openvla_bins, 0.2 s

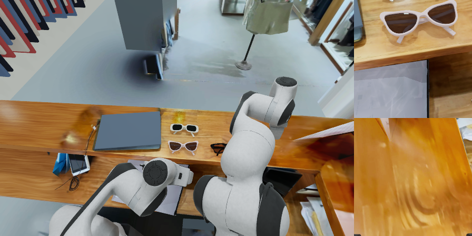R 456 39 857, 23 61 76, -26 79 -55, 78. L -30 228 765, 11 27 96, 97 20 -16, 78. Camera 1091, 0 -63 -78

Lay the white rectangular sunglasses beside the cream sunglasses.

145 122 127 128 121 141 255 163 146 149 128 131 136 255
